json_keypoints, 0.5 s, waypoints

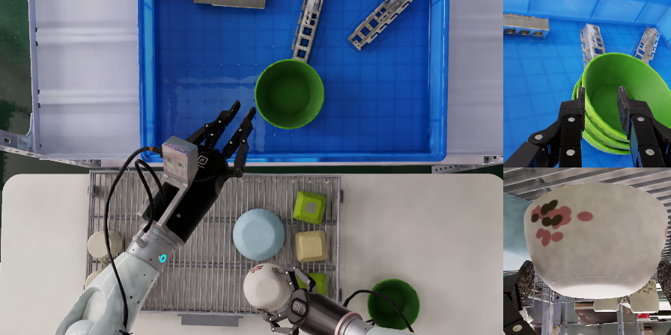R 357 176 90, 21 67 -71, -95 31 0, 90. L 693 219 439, 84 -45 -30, -35 -88 32, 25. Camera 542 163 1366, 6 4 -100, 3 -100 -4
{"right": {"points": [331.0, 95.7, 175.7, 408.8, 159.4, 90.2, 304.3, 192.9, 90.6]}, "left": {"points": [592.1, 272.7, 475.2, 685.2, 199.2, 446.4, 701.2, 239.0, 431.7]}}

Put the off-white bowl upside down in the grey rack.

{"right": {"points": [330.4, 94.4, 145.6, 389.4, 164.1, 60.4, 323.3, 185.5, 60.5]}, "left": {"points": [620.8, 260.4, 457.4, 716.6, 189.9, 429.3, 733.2, 231.5, 419.0]}}
